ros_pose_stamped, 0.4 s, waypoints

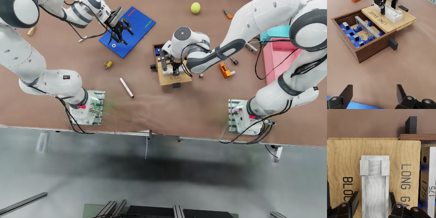R 221 -36 86, 0 3 -100, 98 21 1, 51. L 394 258 126, -27 -62 -73, -92 39 0, 73. Camera -246 9 1035, 22 1 -98, 6 -100 0
right_pose: {position: {x: 0.2213, y: -0.0358, z: 0.0855}, orientation: {x: -0.628, y: -0.778, z: -0.013, w: 0.009}}
right_gripper: {position: 0.0506}
left_pose: {position: {x: 0.3939, y: 0.2583, z: 0.1261}, orientation: {x: 0.513, y: -0.777, z: 0.199, w: 0.306}}
left_gripper: {position: 0.0734}

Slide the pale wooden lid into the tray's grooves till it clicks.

right_pose: {position: {x: 0.2211, y: -0.0353, z: 0.0840}, orientation: {x: -0.627, y: -0.778, z: -0.012, w: 0.009}}
right_gripper: {position: 0.0500}
left_pose: {position: {x: 0.3937, y: 0.2586, z: 0.1260}, orientation: {x: 0.513, y: -0.777, z: 0.199, w: 0.306}}
left_gripper: {position: 0.0739}
